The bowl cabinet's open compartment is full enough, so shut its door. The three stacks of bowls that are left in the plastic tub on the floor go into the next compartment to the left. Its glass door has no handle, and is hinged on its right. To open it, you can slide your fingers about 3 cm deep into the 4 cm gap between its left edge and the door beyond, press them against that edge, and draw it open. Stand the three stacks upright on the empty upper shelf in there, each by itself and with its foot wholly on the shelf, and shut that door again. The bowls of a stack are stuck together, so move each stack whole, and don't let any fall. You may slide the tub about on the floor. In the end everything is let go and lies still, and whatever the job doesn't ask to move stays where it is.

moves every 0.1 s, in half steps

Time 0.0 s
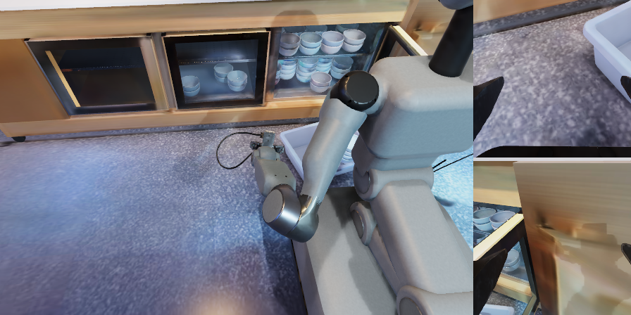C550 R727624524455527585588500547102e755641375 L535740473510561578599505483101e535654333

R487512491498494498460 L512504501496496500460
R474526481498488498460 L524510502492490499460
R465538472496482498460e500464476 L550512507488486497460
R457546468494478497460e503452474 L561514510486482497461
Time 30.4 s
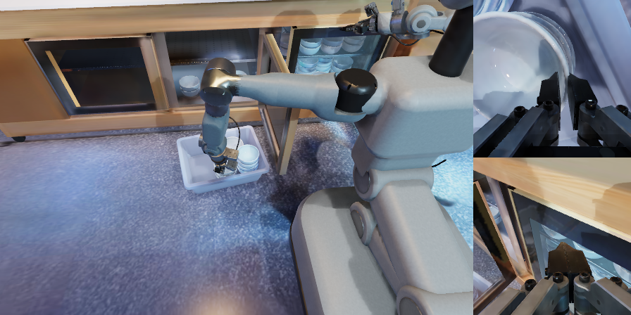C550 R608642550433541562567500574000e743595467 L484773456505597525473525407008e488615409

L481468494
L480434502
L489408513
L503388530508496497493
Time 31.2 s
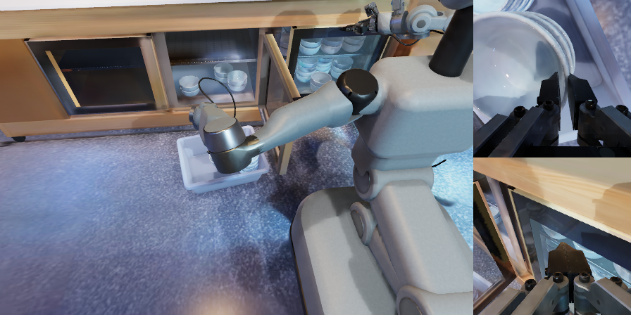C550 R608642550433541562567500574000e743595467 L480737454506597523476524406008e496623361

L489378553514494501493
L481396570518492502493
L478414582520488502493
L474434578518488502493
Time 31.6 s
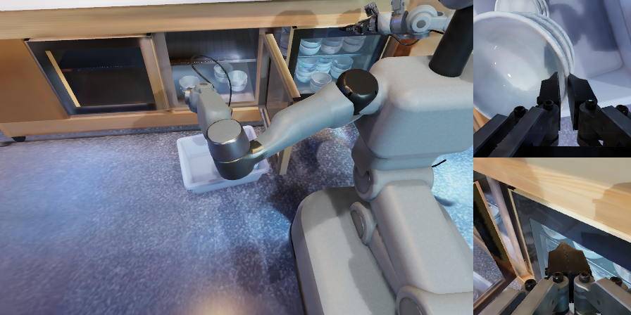C550 R608642550433541562567500574000e743595467 L476719465503594533482533407008e498623359

L474446574516490502493
L475452568516488502493
L477450570516488502493
L477448572518488500493
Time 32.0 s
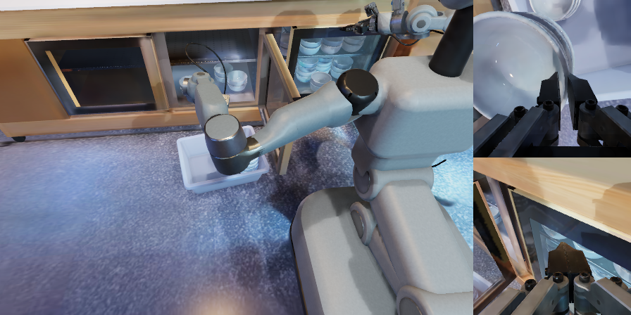C550 R608642550433541562567500574000e743595467 L472711477499591541490541409008e496624363

L477448572518488500493
L475450570516488502493
L477448570516488502493
L477446572518490502493
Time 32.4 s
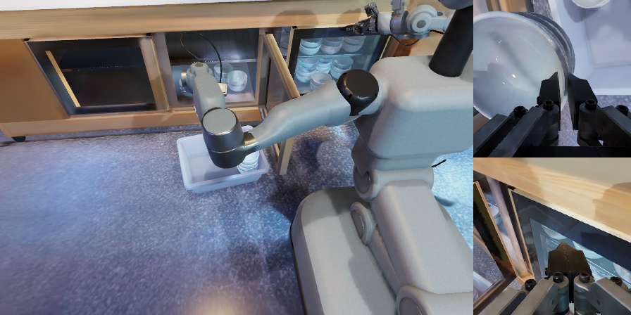C550 R608642550433541562567500574000e743595467 L467704489495587549498549413008e493623368

L475446570518490502493
L475446570518488502493
L477446570518488502493
L479446570516488500493
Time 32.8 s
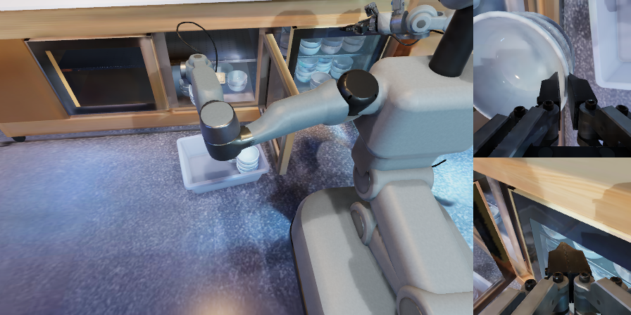C550 R608642550433541562567500574000e743595467 L463696501490582556505557418008e491622373

L479448570516488500493
L475446570516488502493
L475448568516490502493
L477446568518490502493
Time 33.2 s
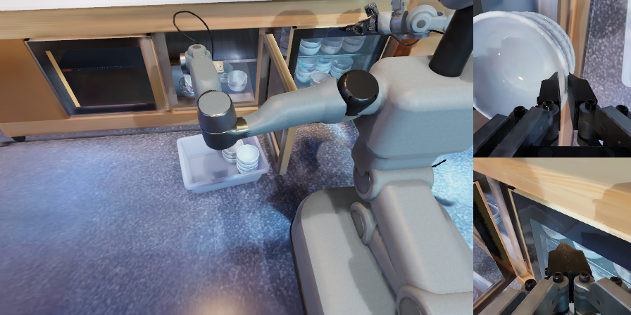C550 R608642550433541562567500574000e743595467 L458688513485577562512564424008e489620380

L477446566518488502493
L477446566516488502493
L477446568516488502493
L477448564516490502493
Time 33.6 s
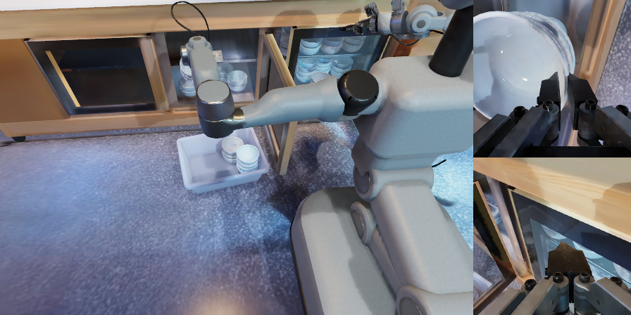C550 R608642550433541562567500574000e743595467 L454680524479571567518570431008e488617386

L478450558516490502493
L486466537510494501493
L494476518506500503493
L499484510
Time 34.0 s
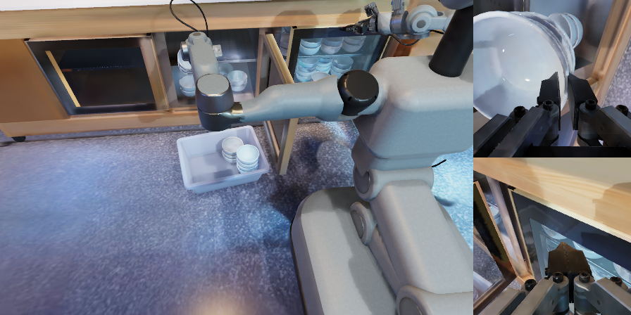C550 R608642550433541562567500574000e743595467 L452677529477568569520573435008e487615390

L499484510
L499484510
L499482510
L499482510
L499484508
L499484508
L499484508
L499488508
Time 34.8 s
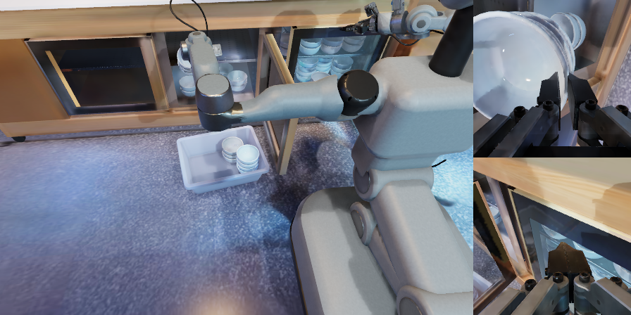C550 R608642550433541562567500574000e743595467 L452676530476567570519574436008e487615390

L500494504
hold
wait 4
L494498519
L490498537
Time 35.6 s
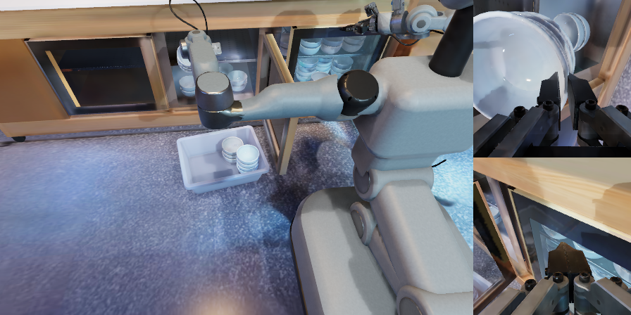C550 R608642550433541562567500574000e743595467 L451674533477566571519575436008e487614393

L485504551
L478512554
L472512555
L470510555
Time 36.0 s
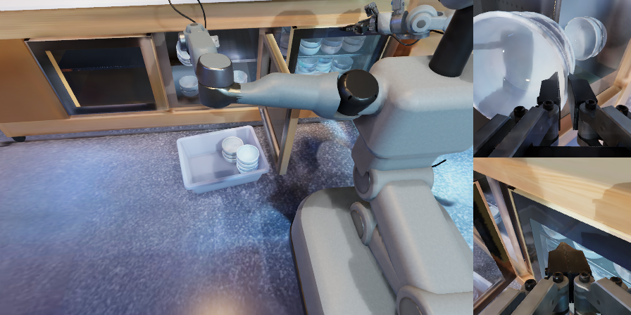C550 R608642550433541562567500574000e743595467 L449674546477566571519575436008e487609406

L471510553
L471510547
L477510530
L480514522
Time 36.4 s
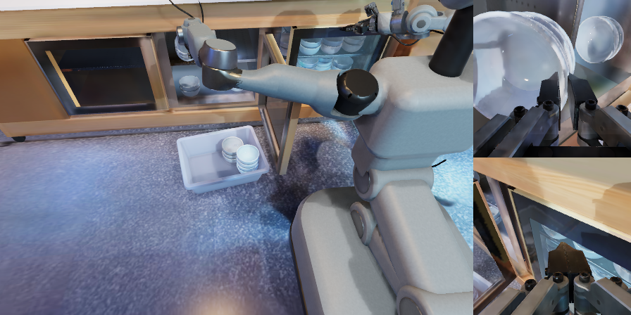C550 R608642550433541562567500574000e743595467 L445674555477566571519575436008e489606418

L482516520
L486514521
L484512517
L485510511
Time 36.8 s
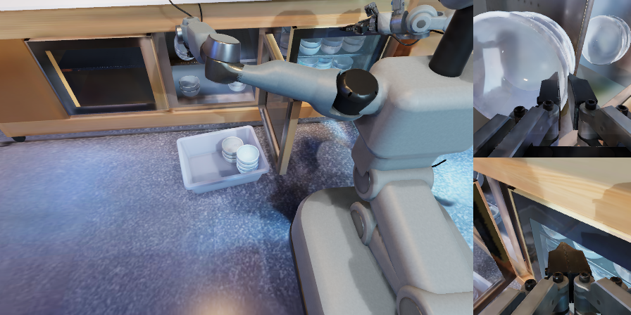C550 R608642550433541562567500574000e743595467 L444676560477567571519575436008e491605425

L487508505
L492510503
L493514505
L493516507
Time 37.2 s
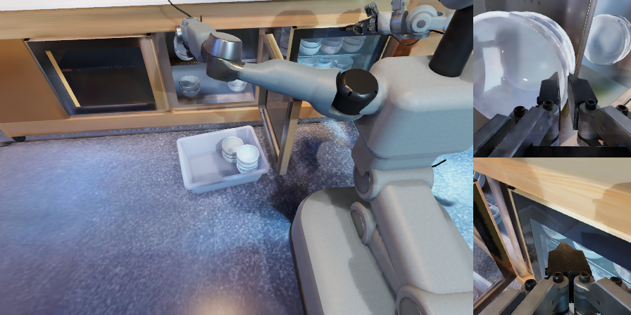C550 R608642550433541562567500574000e743595467 L443677562477567571519575436008e491606427

L491514505
L492510501
L492506497
L496504498
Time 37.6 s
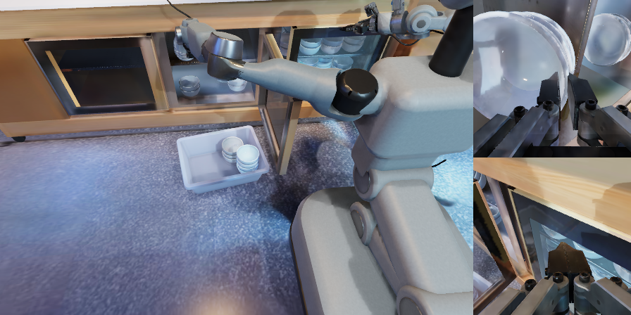C550 R608642550433541562567500574000e743595467 L442679563477567571519574436008e492606429

L496502498
L496502498
L496502498
L496502498
L496504498
L498504498
L498502498
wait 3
L495494508506500501517
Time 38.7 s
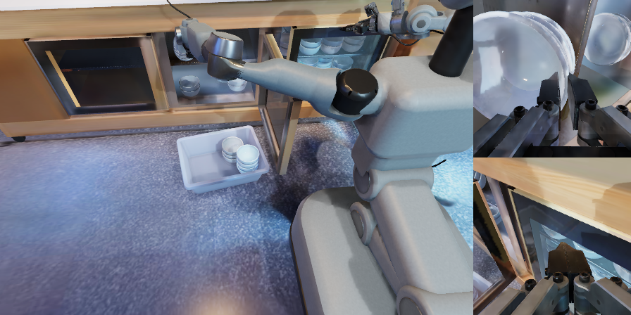C550 R608642550433541562567500574000e743595467 L442678563476566571519575437009e492606429

L494486516512500503517
L492486517519498506513
L493498513521500508500
L494496516523500508500
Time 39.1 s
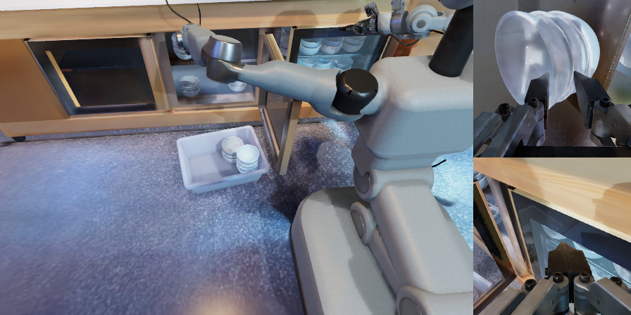C550 R608642550433541562567500574000e743595467 L440672569473551582515586451023e491608427

L494496519523500506500
L497504514514500503500
L497512506504500502500
L497514506502500502500
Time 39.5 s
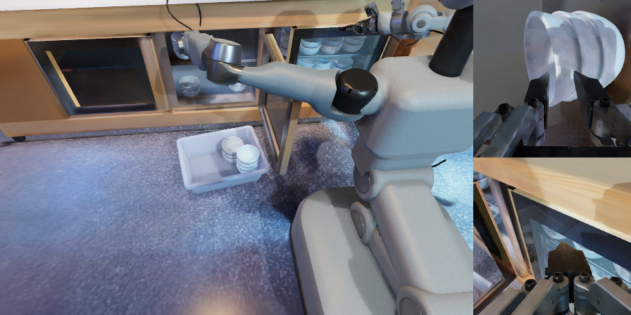C550 R608642550433541562567500574000e743595467 L439669573471540587512592462023e491609428

L497514506502500502500
L497514506502500502500
L498516500
L501518494
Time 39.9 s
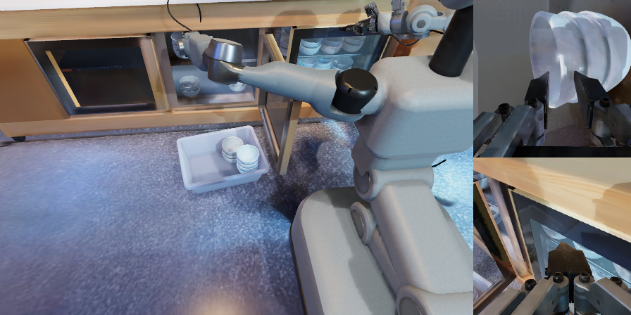C550 R608642550433541562567500574000e743595467 L438668575471537588511593464023e492610429

L501518492
L501518494
L501518494
L501518492
L501518492
L501518492
L501518492
L501518492
L501518492
L501516494
L500512496
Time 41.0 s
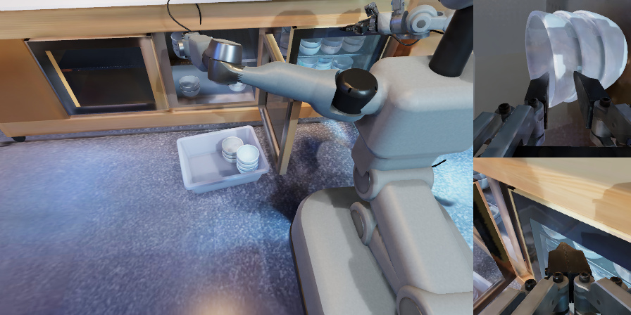C550 R608642550433541562567500574000e743595467 L438669574471538588511592464023e492610429

L500508498
L500506498
L500506498
L500504498
L500504498
L500504498
L500504498
L500504498
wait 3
L506492484
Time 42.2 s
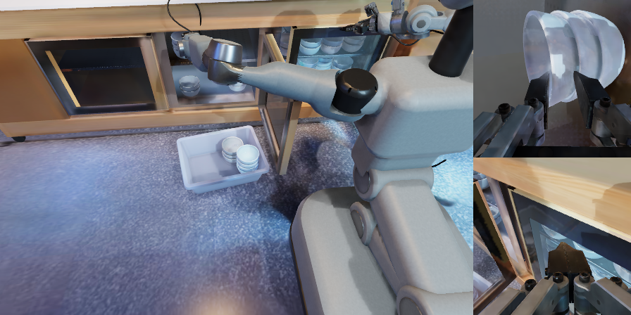C550 R608642550433541562567500574000e743595467 L439670573471539587511592463023e491610428

L511482469
L517484451
L526488444
L530498439
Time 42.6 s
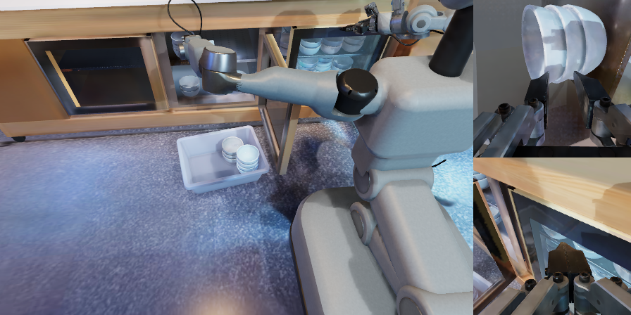C550 R608642550433541562567500574000e743595467 L440668562470539587511592463023e488610415

L532500441
L536508443498504498500
L536516443494504497500
L535522449492504497500
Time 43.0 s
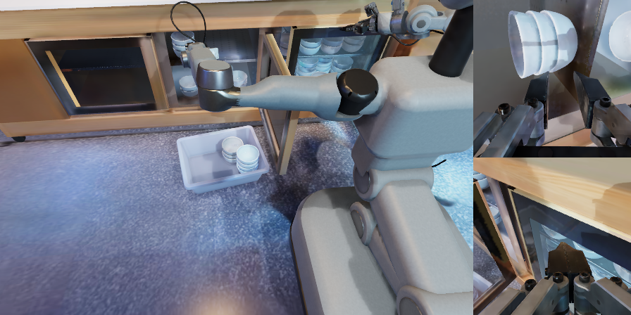C550 R608642550433541562567500574000e743595467 L446671550472542586511591459023e487612402

L537528453490504497500
L538536458486506497500
L538540462484506496500
L536540463484506498500
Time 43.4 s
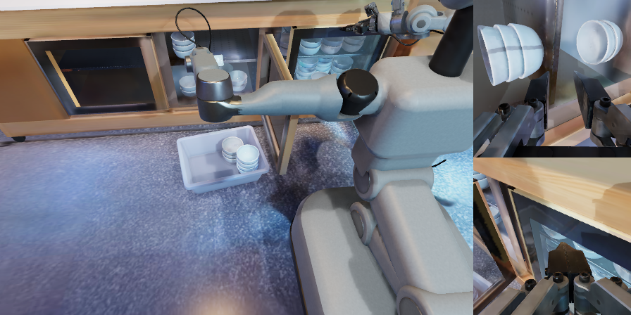C550 R608642550433541562567500574000e743595467 L453679541476552582512585449023e487614394

L536542461484506498500
L534542461486506497500
L534542461486506497500
L534546461484506498500
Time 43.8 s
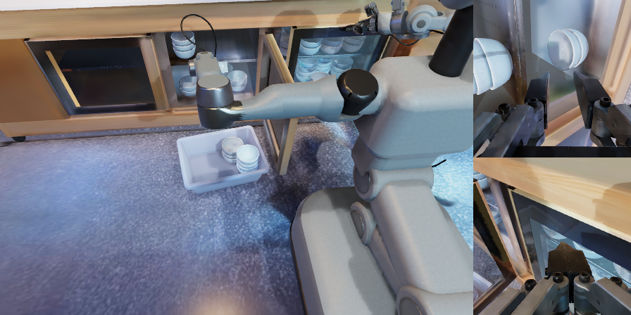C550 R608642550433541562567500574000e743595467 L459688532480561576511579440023e487615390

L536546461482506498500
L534546461482506496500
L532544461484506496500
L532546459484506498500
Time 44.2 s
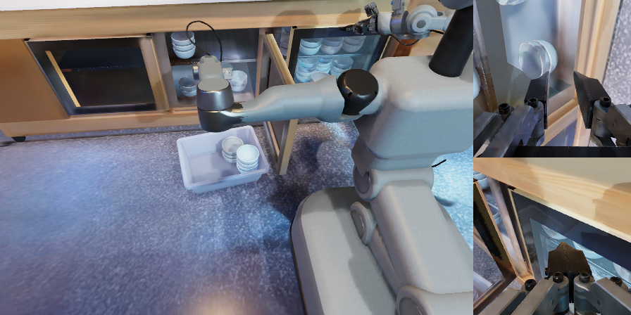C550 R608642550433541562567500574000e743595467 L466698524484571569510571430023e487615388

L536548459484506498500
L536546459484506496500
L534546459482506496500
L532546459482506498500
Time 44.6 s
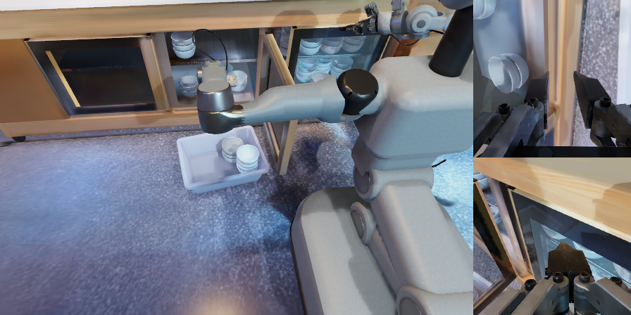C550 R608642550433541562567500574000e743595467 L473708515488579560508561421023e488616387

L534546461484506498500
L534548459484506498500
L534548459482506498500
L534546459482506496500
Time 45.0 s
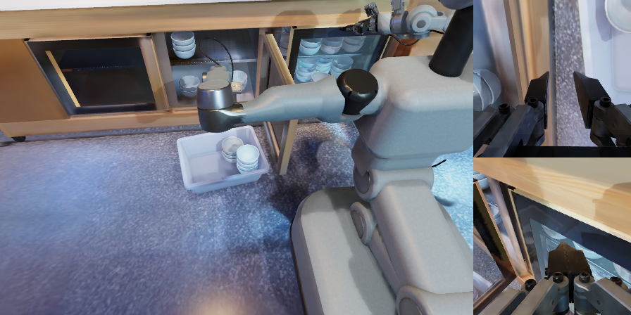C550 R608642550433541562567500574000e743595467 L479717507491586550505551414023e488615388

L534544461484506496500
L532548459482506496500
L534548459482506498500
L534548461484506498500
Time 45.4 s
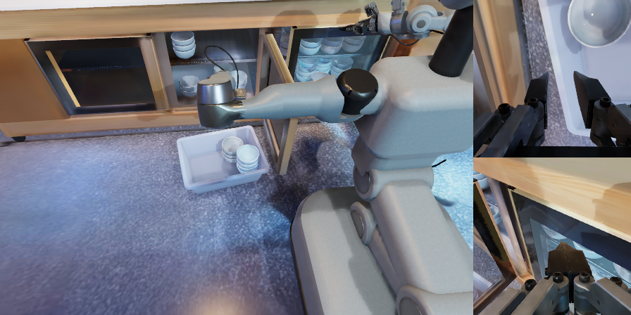C550 R608642550433541562567500574000e743595467 L486726499495591540503540408023e487614390

L534550459484506496500
L530552459484506496500
L526552460484504498500
L522556464488504499500
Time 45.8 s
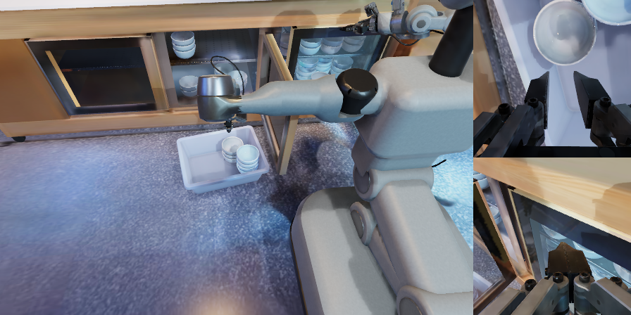C550 R608642550433541562567500574000e743595467 L492737491498595530500530405023e487614395

L519558470490504499500
L508540479492500499500
L501534488
L499536494
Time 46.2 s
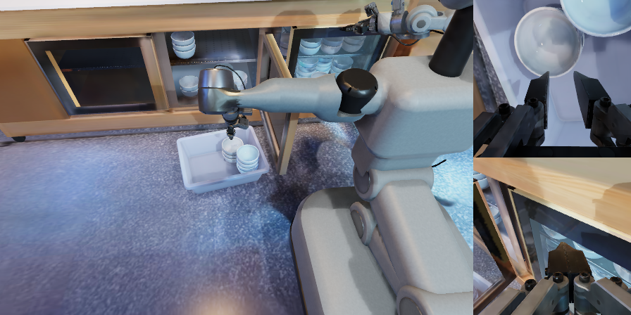C550 R608642550433541562567500574000e743595467 L494745488498596527499527404023e487613401

L499540486
L499528490
L497522494
L498520496
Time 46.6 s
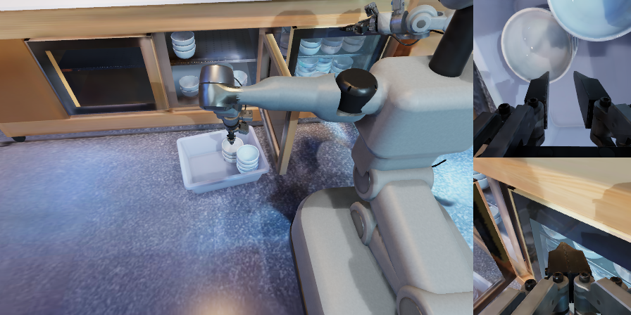C550 R608642550433541562567500574000e743595467 L494751486498596527499527404023e487614404

L498518496
L498516496
L498516498
L498516498
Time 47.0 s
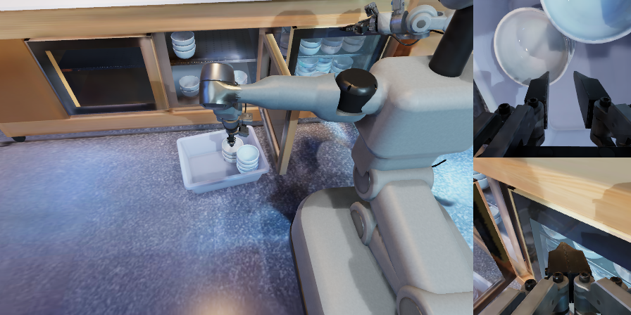C550 R608642550433541562567500574000e743595467 L494754485498596527499526404023e487614406

L498514498
L498508500
L498504500e501494512
hold
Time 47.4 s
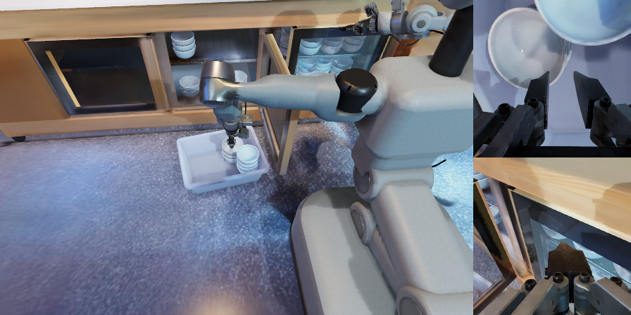C550 R608642550433541562567500574000e743595467 L494756484498597526500526403023e487614408

L498498504
L499498506
L500498504
hold
L500500504
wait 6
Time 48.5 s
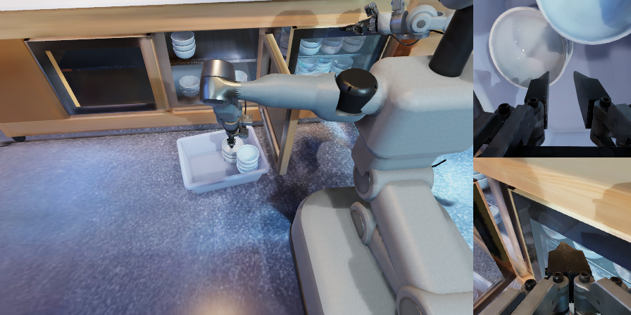C550 R608642550433541562567500574000e743595467 L494756485498596526499526404023e487613409

L502512502
L504526504
L504542500
L504550498
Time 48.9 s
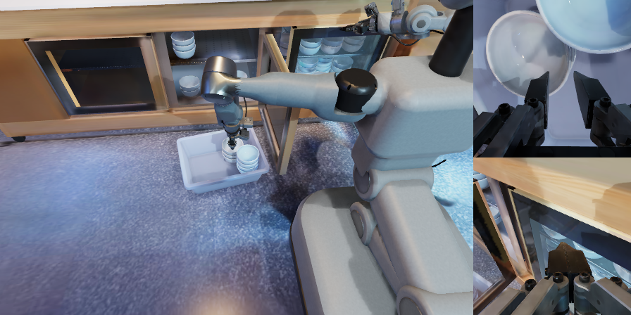C550 R608642550433541562567500574000e743595467 L495761486499596527500527404023e488615415

L502534496
L498530498e510502543
L498530502e513502550
L496528500
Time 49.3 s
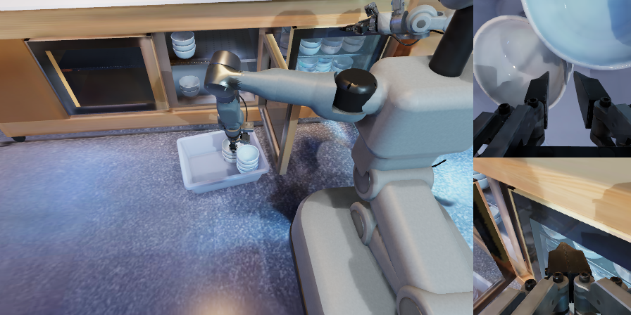C550 R608642550433541562567500574000e743595467 L496768487499596527500527404023e490616424

L494522499
L498520498
L500516500e511500531
L500514502e513498535
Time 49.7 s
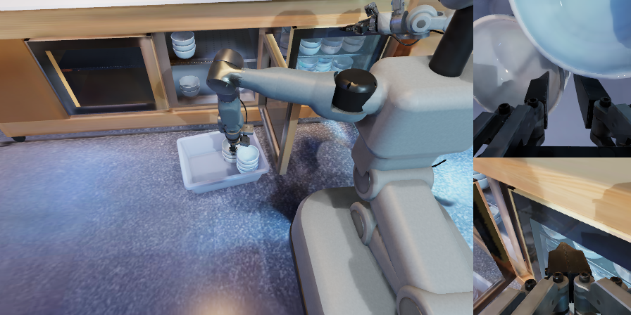C550 R608642550433541562567500574000e743595467 L496772487499596527500527404023e492617429

L496514502
L494514501
L498512500
L500506502
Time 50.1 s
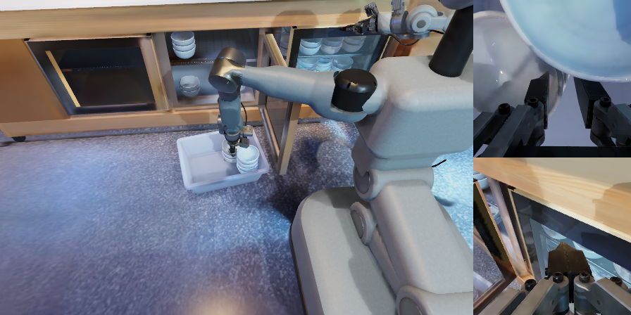C550 R608642550433541562567500574000e743595467 L496774487498596526499526404023e493618432

Le505496515
Le505494513
hold
hold
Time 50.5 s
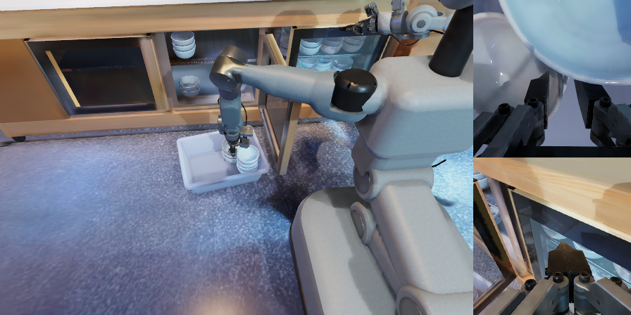C550 R608642550433541562567500574000e743595467 L496774487498596526499526404023e494618434

hold
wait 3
L500500500500502500477
L500500500500502500477
L498500498500500500486
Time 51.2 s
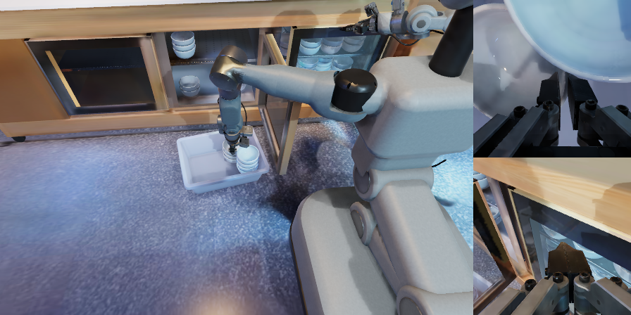C550 R608642550433541562567500574000e743595467 L496774487498596527499527404008e494618434

L502500496498500500493
L502500498498500500493
L502500498500500500493
L492484501
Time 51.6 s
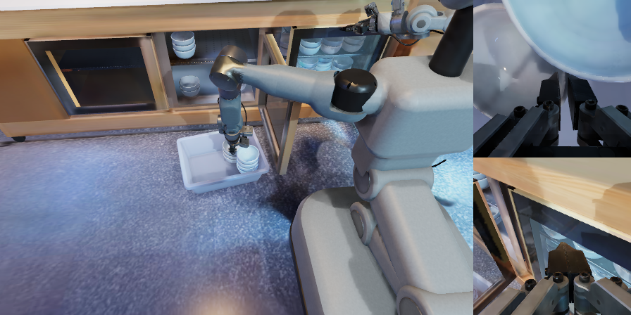C550 R608642550433541562567500574000e743595467 L495774487498597526499526403008e493617433

L482468502
L477434512
L484410517
L498390518
